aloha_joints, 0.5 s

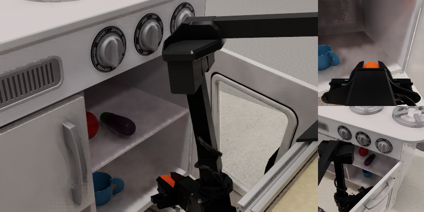R joints 21 101 5 41 -90 7, 318 12 35, 92 -35 -18, -36 -93 0, 24. Camera -29 448 510, 56 -66 -49, -76 -65 0
[0.362, 1.762, 0.085, 0.718, -1.564, 0.128, 0.43]

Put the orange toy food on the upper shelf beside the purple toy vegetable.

[0.522, 1.431, 0.598, 0.903, -1.670, 0.320, 0.32]
